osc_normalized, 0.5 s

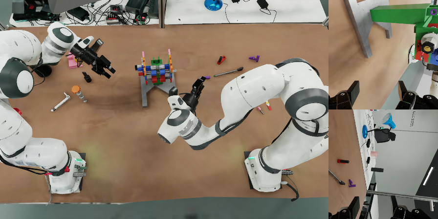R 337 -186 292, 84 -53 -12, 15 2 99, 56. L 441 284 214, -41 -74 -54, -9 -56 83, 63. Camera -177 3 1172, 39 0 -92, -1 -100 0

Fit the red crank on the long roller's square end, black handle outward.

[0.198, -0.330, 0.075, 0.161, 0.187, -0.373, -0.33, 0.004, 0.164, -0.108, 0.342, 0.110, -0.286, -0.51]
